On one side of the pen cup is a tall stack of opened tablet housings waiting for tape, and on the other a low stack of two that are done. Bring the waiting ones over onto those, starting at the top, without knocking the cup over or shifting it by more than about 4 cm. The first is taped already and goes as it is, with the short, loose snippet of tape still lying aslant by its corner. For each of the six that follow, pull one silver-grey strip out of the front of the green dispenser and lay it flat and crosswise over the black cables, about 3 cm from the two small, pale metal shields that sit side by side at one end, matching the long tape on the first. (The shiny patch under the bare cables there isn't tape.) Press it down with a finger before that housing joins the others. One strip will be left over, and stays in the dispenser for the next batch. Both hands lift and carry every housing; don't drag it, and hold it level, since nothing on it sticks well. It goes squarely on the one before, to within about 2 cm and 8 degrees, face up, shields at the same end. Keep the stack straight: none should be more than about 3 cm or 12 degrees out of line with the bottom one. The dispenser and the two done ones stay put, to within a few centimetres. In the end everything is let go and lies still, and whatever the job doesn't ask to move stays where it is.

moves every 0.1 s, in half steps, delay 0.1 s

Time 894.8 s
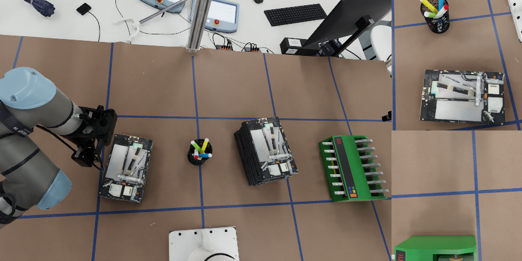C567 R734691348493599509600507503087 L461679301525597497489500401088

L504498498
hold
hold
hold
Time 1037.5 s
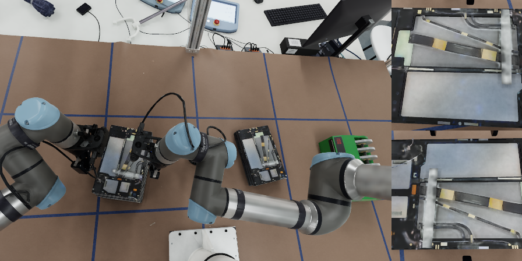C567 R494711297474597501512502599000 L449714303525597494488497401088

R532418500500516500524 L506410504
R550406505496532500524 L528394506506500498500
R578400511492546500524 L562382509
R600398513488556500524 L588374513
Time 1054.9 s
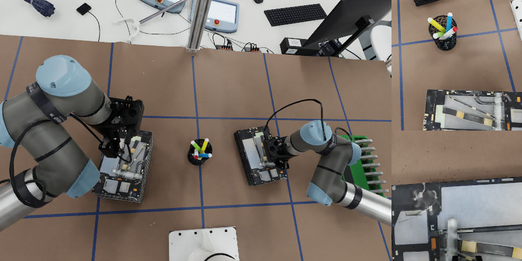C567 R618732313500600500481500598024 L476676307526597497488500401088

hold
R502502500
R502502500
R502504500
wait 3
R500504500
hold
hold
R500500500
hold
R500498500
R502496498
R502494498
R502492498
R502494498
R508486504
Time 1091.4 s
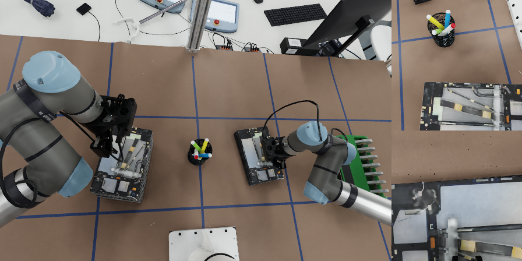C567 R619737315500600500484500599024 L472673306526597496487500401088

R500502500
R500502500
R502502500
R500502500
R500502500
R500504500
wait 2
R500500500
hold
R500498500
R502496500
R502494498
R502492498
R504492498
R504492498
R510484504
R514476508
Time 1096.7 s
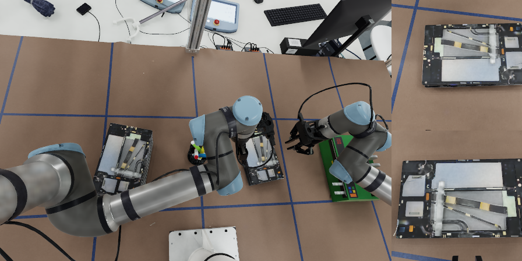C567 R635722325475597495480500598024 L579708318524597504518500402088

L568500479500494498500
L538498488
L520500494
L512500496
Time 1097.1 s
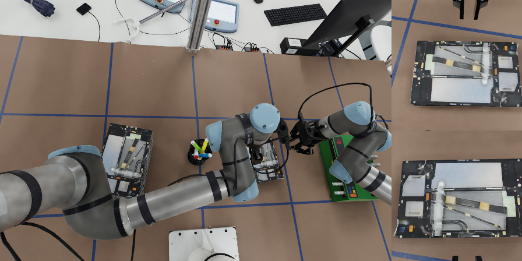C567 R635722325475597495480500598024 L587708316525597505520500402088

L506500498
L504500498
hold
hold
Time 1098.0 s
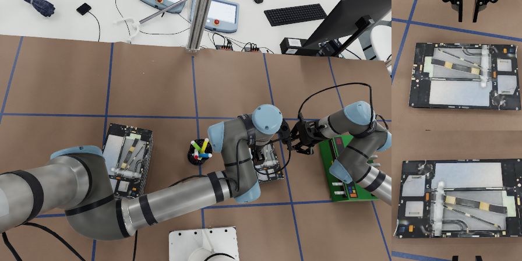C567 R635722325475597495479499598024 L588708316525597505520500402088

R500524500 L498544500
R498526498498500500490 L498550500
R498528498 L498552500
R498528498 L498552500
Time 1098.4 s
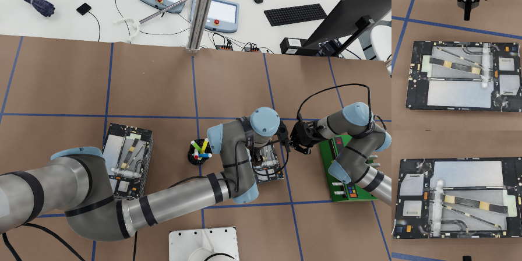C567 R635724325475597495480499598000 L588713316525597505520500402088

R498526498 L498548500
R498526498 L496548500
R498526498 L496550500
R498526498 L496550500
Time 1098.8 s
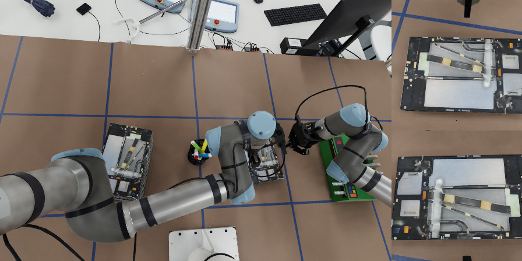C567 R635727325475597495480500598000 L588718316525597505520500402088

R498528498 L498552500
R498528498 L498552500
R498528498 L498554500
R498528498 L498554500
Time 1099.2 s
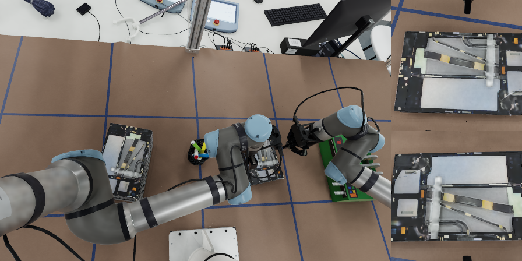C567 R635729325475597495480500598000 L589724316525597505520500402088

R498526498 L498548500
R498526498 L498548500
R498526498 L498548500
R498526498 L500548500
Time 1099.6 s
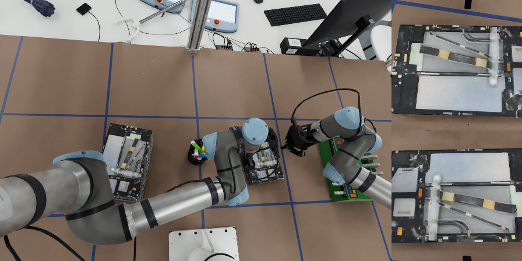C567 R634732325475597495480500598000 L588730316525597505520500402088

R498528498 L500548500
R498528498 L502548500
R498528498 L502550500
R498526498 L502546500
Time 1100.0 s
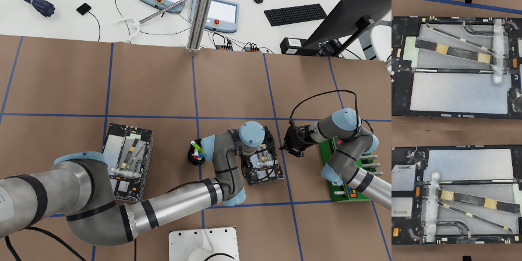C567 R634735325475597495480500598000 L588736316525597505520500402088

R498528498 L504542502
R496530498 L504538502
R490526496 L510528502
R484522496 L516520504
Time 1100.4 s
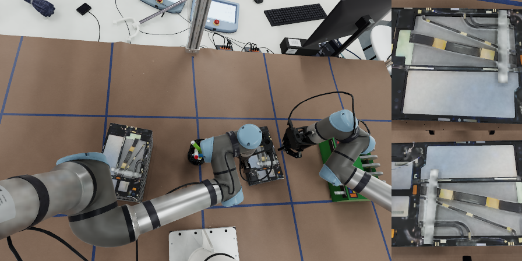C567 R634738325475597495480500598000 L589741316525597505520500402088

R484514494 L516510504
R486508494 L514504504
R490504496 L510500502
R492502496 L508498502
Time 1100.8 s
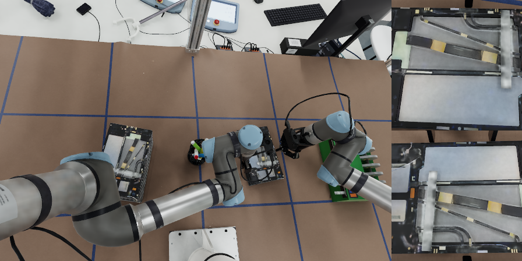C567 R632740325475597495479500598000 L591743316525597505520500402088

R494500496 L506498500
R494500496 L506496500
R492498498 L506496500
R492496498 L506494500
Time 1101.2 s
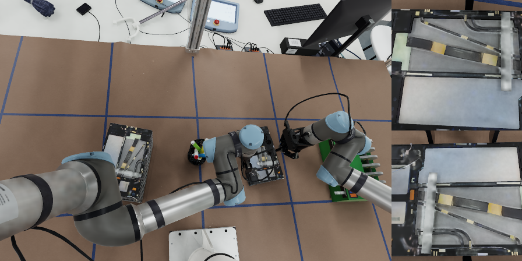C567 R632740325475597495480500598000 L591743316525597505520500402088

R492492498 L506492500
R490490498 L506488500
R490484498 L508482500
R490480498 L508476500
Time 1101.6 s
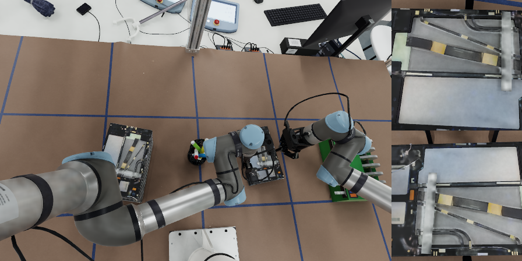C567 R632739325475597495480500598000 L591743316524597505521500402088

R488470496 L506466500
R488462496 L506456500
R478446494 L496442500
R470434492 L486430498
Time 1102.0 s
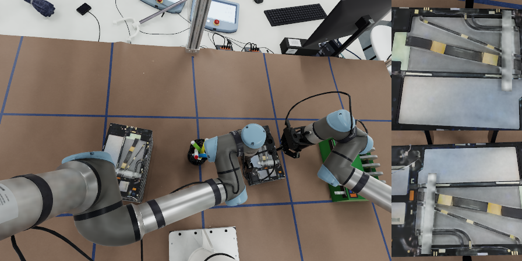C567 R632737325476597495480500598000 L591740316524597505521500402088

R454420489498500504500 L470414498502504496500
R440410487498502504500 L456404496
R424400483498504504500 L438394495502506496500
R410394481 L424390493500506498500
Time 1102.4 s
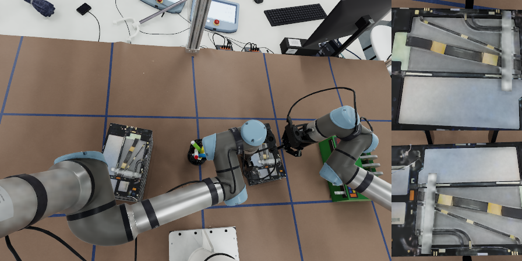C567 R627727324475597495481501598000 L586730316524597505520500402088

R400392479500506502500 L412388491500508498500
R392392477 L406388491500508498500
R388394475500506502500 L400390489500508498500
R384398473 L396394489500508498500
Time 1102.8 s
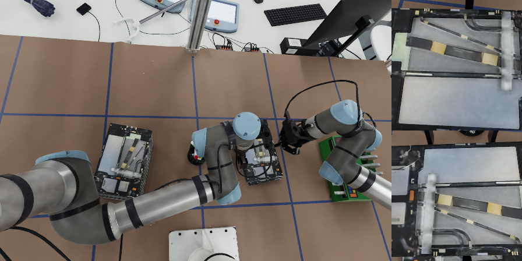C567 R618716322475597495484501599000 L577719315524597504517500402088

R382400473500506502500 L394396489500508498500
R380402473500506502500 L392398489500508498500
R378404471500506502500 L390400489500508498500
R376406471500506502500 L390402487500508498500
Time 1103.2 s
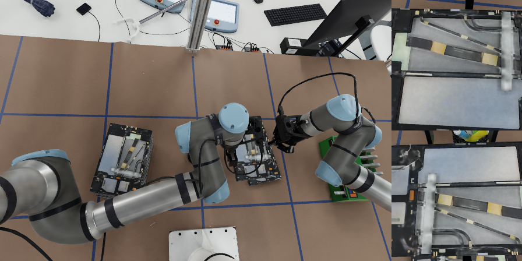C567 R605704320475597496487500599000 L564708314525597503514500401088

R376408471500506502500 L388402487500510498500
R374408469500506502500 L388404487502510498500
R374408469500506502500 L386404487502510498500
R374410469500506502500 L386406487502510498500
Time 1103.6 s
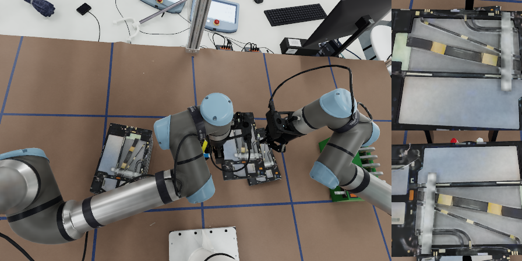C567 R591694317475597497490500599000 L550697313525597502511500401088

R380416471500506502500 L394412487500508498500
R388422473500506502500 L400418489500508498500
R404434475 L418432489500506498500
R420444479 L432444491500506498500
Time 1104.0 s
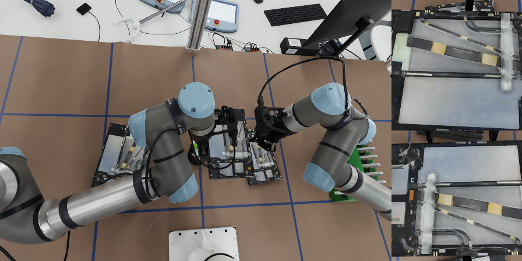C567 R578684315475597498493500600000 L536687311525597502508500400088

R442462483 L456460494
R460474486 L474472496
R474484490 L488482498
R482490490 L496488498
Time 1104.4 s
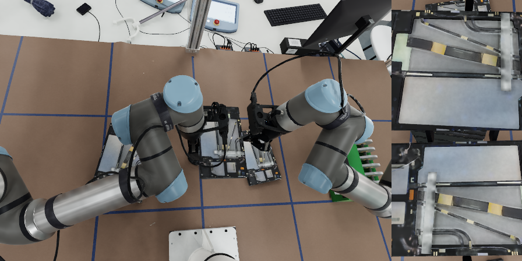C567 R571679313475597499494500600000 L529682311525597501506500400088

R486492492 L500492498
R488494492 L502492498
R490494492 L502494498
R490496492 L504494500
R478498490498500502500 L492496498
R466500488 L480498498
R456502488498502502500 L470500496
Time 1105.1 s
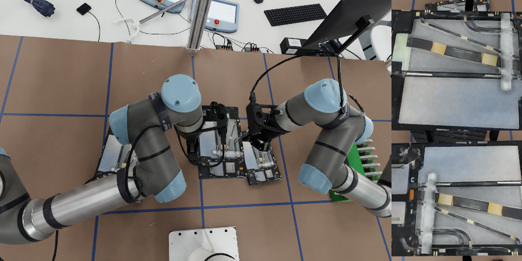C567 R570679313475597499495500600000 L528682310525597501506500400088

R448506485 L464500496500504498500
R446506485 L460500496
R444506483500502502500 L458500496
R442506483 L458500496502504496500
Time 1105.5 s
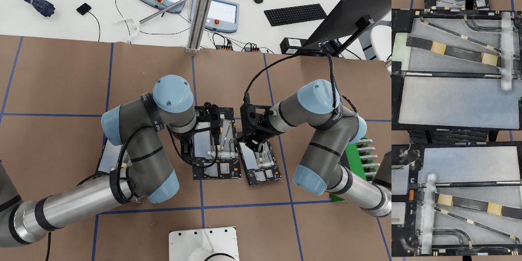C567 R565679312475597499496500600000 L524683310524597501505499400088

R444506483 L460500496
R444506483500502502500 L460502496502504496500
R444506483 L458502496
R442506483 L458502496500504498500
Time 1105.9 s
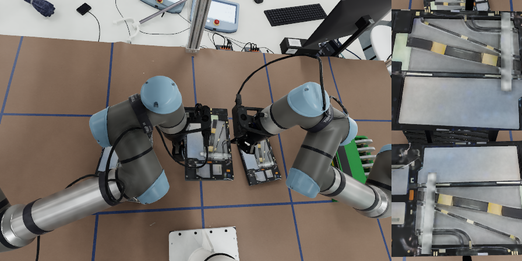C567 R560680311475597499497500600000 L518684309525597501504500400088

R442506483498502502500 L458502496
R442508483 L458502496500504498500
R442506483498502504500 L458502496
R440506483 L456502496502506498500
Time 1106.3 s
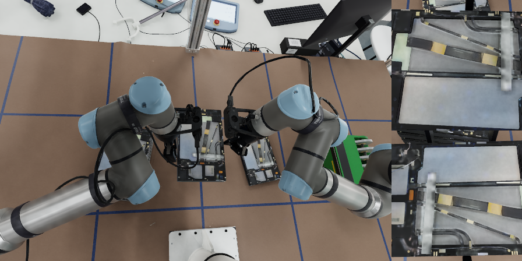C567 R554682310475597500499500600000 L513685309525597500503499400088

R442506483500502504500 L458500496
R442506483 L458500496
R442506483500502502500 L460500496
R442506483 L460502496500504498500
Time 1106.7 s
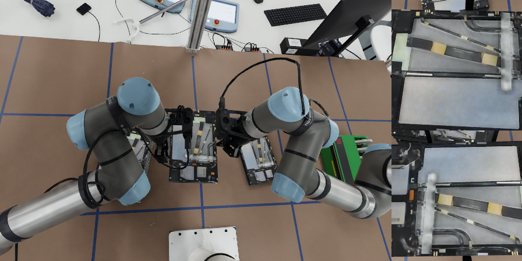C567 R549683309475597500500500600000 L507686308525597500501500400088

R442506483 L458502496
R442506483498502502500 L458502496500506498500
R440506483 L458502496
R440506483500502502500 L458502496
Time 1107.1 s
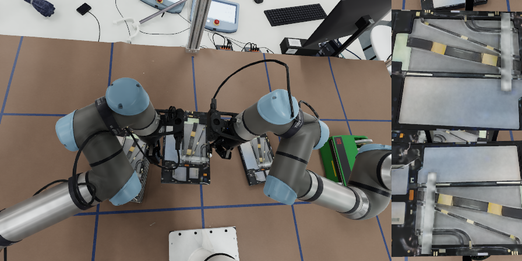C567 R543684308475597500501500600000 L501687307525597499500499400088

R442506483 L460502494
R442506483500502502500 L460502494500504498500
R442506483 L460502494
R442506483498502504500 L460500494500504498500
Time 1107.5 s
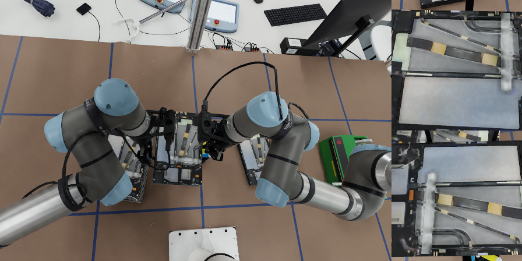C567 R537685307475597501503500600000 L496688307525597499499499400088

R442504483 L460502494500506498500
R442504483498502504500 L460502494502506496500
R440504483 L460502496502506496500
R440504483500502502500 L460502494
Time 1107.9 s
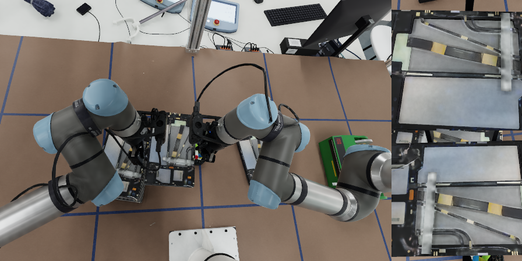C567 R532686305475597501504500600000 L490689306525597499497499400088

R442506483 L462502494
R442506483498502502500 L462502494500504498500
R442506483 L462502494
R442506483498502502500 L462502494498504498500
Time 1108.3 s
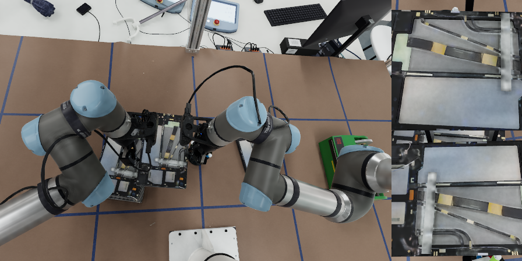C567 R526688304475597501505500600000 L485691306525597498496500400088

R442506483 L460502494
R440504483498502502500 L460502494498506498500
R440504483 L460502494498506498500
R440504483498502504500 L460502494498506498500
